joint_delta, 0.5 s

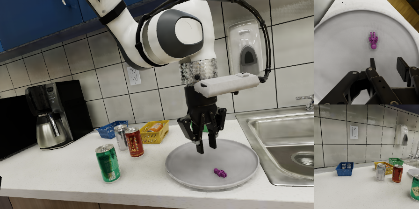R joints -35 -3 3 -147 3 142 -80, 374 -226 82, -3 3 -100, -68 73 4, 40. Camera -39 -269 287, 92 34 -17, 31 -93 -20

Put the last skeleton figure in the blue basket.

R488535483485484572436501
